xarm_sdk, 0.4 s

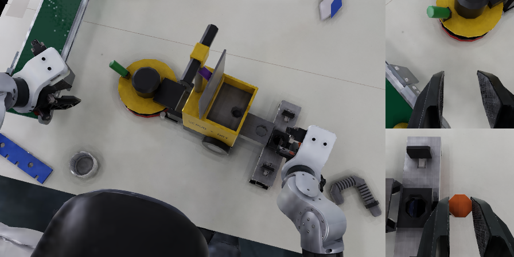R 295 -205 61, 69 -10 -71, -17 -99 -2, 19. L 277 244 129, 42 -39 -82, -67 -74 1, 32. Camera 83 -36 761, 27 7 -96, 24 -97 0
right.set_servo_cartesian([294.7, -205.3, 61.3, -178.5, -44.6, -10.8])
right.set_gripper_position(195)
left.set_servo_cartesian([277.0, 244.4, 128.5, 179.4, -34.9, -41.6])
left.set_gripper_position(329)

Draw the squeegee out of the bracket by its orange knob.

right.set_servo_cartesian([295.3, -211.3, 62.2, -179.1, -44.9, -10.9])
right.set_gripper_position(69)
left.set_servo_cartesian([276.8, 244.5, 128.4, 179.5, -34.8, -41.7])
left.set_gripper_position(315)
